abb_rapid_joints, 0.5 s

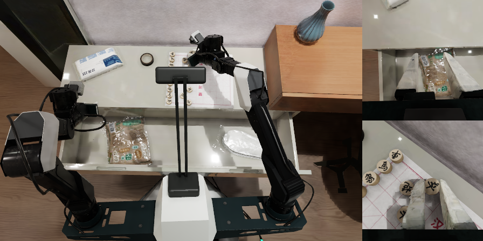R joints 23 138 -130 -1 5 -21, 614 -62 312, 65 48 -59, 60 -80 0, 24. L joints 8 68 -24 -27 -10 4, 331 343 413, 64 -4 -76, -6 -100 -1, 40. Camera -27 -2 1230, 32 0 -95, -4 -100 -1
T_ROB_R: MoveAbsJ [23.1,138.3,-129.9,-0.6,5.2,-21.1], vmax, fine, tool0;
T_ROB_R: g_MoveTo 23.6;
T_ROB_L: MoveAbsJ [7.7,67.9,-24.2,-27.2,-9.8,4.4], vmax, fine, tool0;
T_ROB_L: g_MoveTo 40.3;

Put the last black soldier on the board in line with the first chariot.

T_ROB_R: MoveAbsJ [22.7,141.8,-135.1,1.0,5.7,-21.2], vmax, fine, tool0;
T_ROB_R: g_MoveTo 17.8;
T_ROB_L: g_MoveTo 40.8;
